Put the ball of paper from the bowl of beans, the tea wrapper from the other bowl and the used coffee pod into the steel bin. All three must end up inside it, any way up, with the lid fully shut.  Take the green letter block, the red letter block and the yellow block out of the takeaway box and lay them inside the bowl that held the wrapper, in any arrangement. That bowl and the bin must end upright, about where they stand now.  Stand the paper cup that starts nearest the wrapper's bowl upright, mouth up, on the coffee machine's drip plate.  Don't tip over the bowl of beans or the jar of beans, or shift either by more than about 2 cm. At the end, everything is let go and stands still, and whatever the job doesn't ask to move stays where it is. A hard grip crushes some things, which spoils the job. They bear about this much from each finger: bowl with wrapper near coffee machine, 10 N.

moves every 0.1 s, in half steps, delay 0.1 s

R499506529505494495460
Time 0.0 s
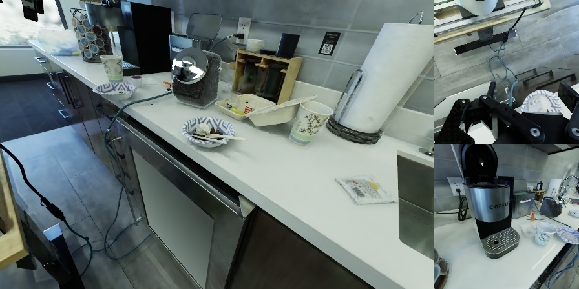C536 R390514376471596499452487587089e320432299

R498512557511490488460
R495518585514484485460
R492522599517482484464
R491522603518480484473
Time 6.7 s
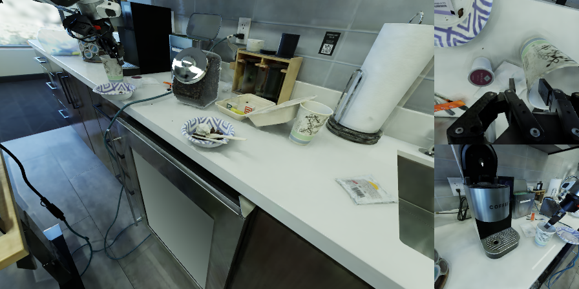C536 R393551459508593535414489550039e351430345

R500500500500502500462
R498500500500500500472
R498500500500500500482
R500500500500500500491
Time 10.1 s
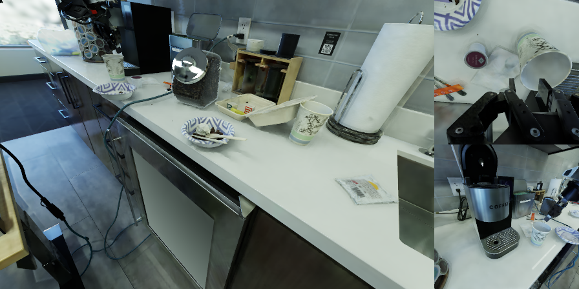C536 R391540463510593535414490550040e349429342

R504540501
R505536503
R505530505
R507526506
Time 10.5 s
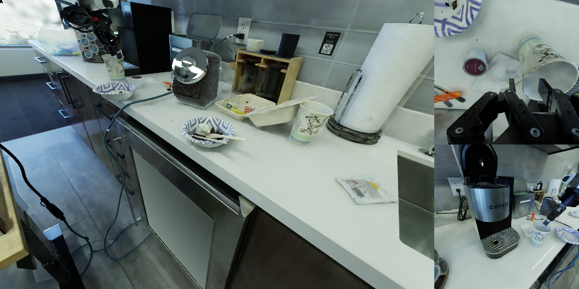C536 R391545462509593535414489551040e350430344

R506522508
R506522508
R506518508
R506516508
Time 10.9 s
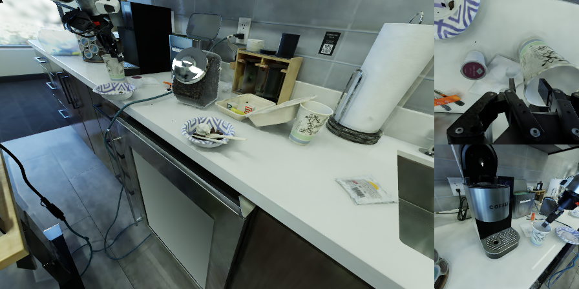C536 R391548463509593535414489551040e351431346

R507510506
R507506506
R507504506
R507502506
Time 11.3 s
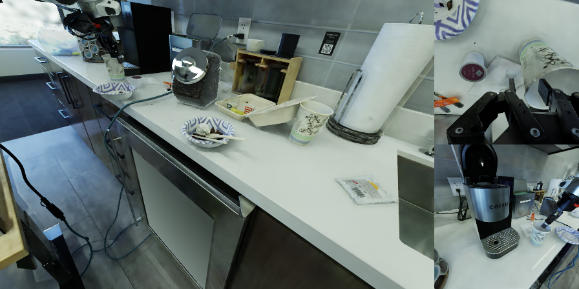C536 R391550463508593535414489551040e352431347

R507502504
R505502503
R506502501
R504502501
hold
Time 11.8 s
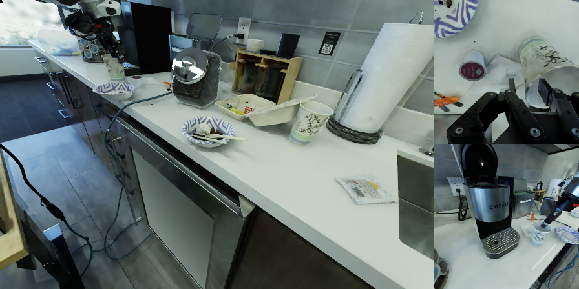C536 R392550464508593535414489550040e352431347

hold
hold
hold
hold
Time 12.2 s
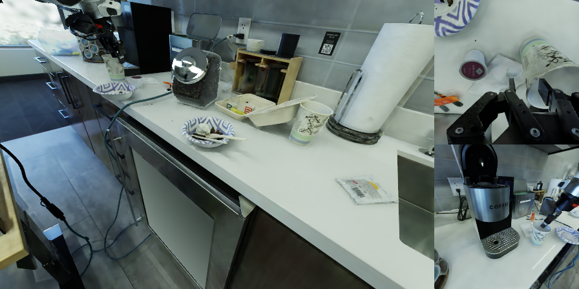C536 R392550464508593535414489550040e352431348

hold
R498500500500500500461
R498500500500500500461
R498500500500500500463
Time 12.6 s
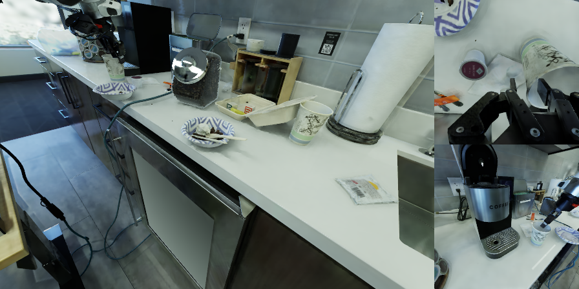C536 R392550464508593535414489549033e352431348

R498500500500500500473
R498500500500500500482
R498500500500500500492
hold
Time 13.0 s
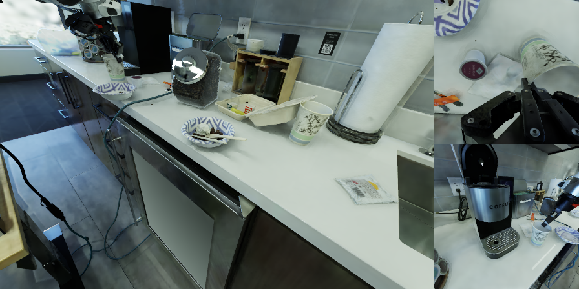C536 R392550464508593535414489549003e352431348

hold
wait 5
R496454517
R491408537
R485390558500498500497
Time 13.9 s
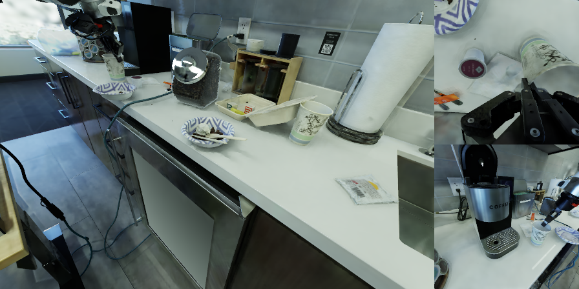C536 R392548465509593536413489549003e352431348

R480386569498498501497
R478416577497496503497
R477448583497496503497
R481478592495494503497
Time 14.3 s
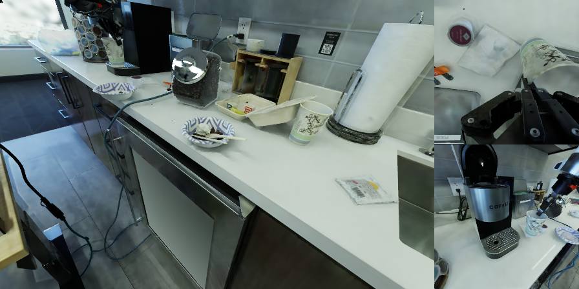C536 R390533476508592538411490545003e351431347

R483502601495494505497
R483514607495494505497
R484516603495496505497
R488514581495498505497
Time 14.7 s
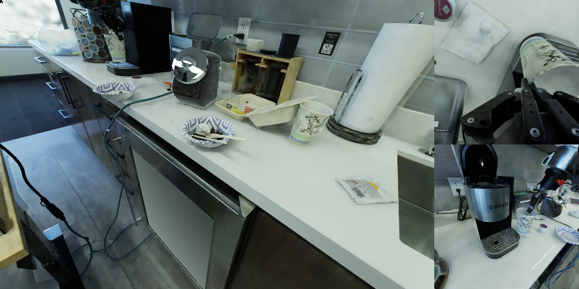C536 R387530488506592538409490540003e354435355

R487518567495500505497
R487522552
R487524544
R484522537495502503497
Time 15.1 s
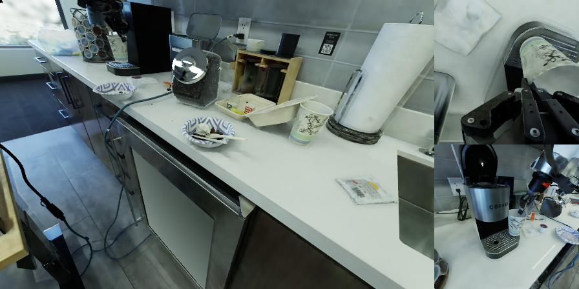C536 R386533498505592538408489537003e357439363

R487516528
R490514522
R492514516496504501497
R490516514496506501497
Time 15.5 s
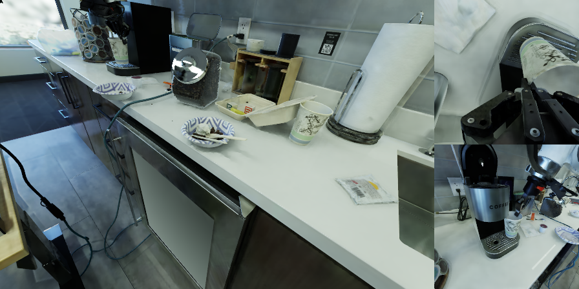C536 R384536501504592538407489536003e358442366

R488518514496506501497
R488518514496506501497
R493514513498506501497
R495510511498506501497
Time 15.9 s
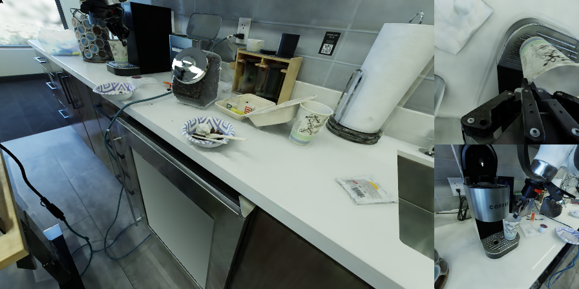C536 R383538503504593537407489536003e358443368

R499504510
R500502508
R500500506
R499502506
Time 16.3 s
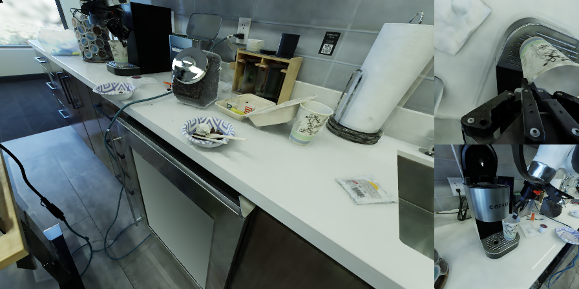C536 R383539503504593537408489537003e358444369

R499502504
hold
hold
hold
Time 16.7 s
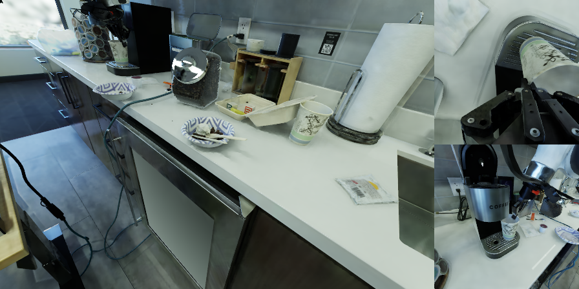C536 R382539504504593537408489539003e358444369

hold
hold
hold
hold
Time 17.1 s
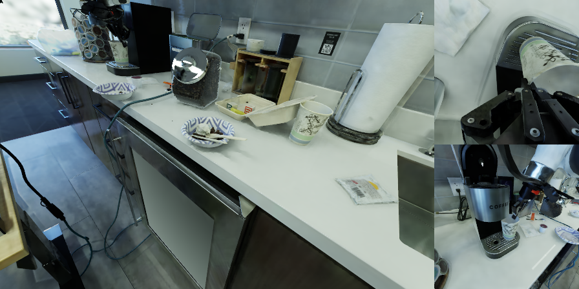C536 R383539504504593536409489539003e358444369

hold
R498500500500498500533
R498500500500498500533
R498500500500498500531
R498500500500498500522
